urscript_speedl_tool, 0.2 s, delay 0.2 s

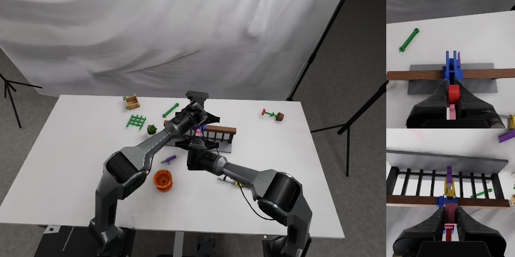R 15 747 463, 2 70 71, -100 -1 3, 17. L 22 687 531, 8 82 56, 99 1 -14, 9. Camera 910, 0 82 57, 100 0 0

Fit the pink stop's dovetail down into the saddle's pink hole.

speedl(in_tool([0.014, 0.000, 0.011, 0.00, 0.00, 0.00]), a=5) # right
rq_move(250) # right
speedl(in_tool([0.000, 0.000, 0.000, 0.00, 0.00, 0.00]), a=5) # left
rq_move(255) # left
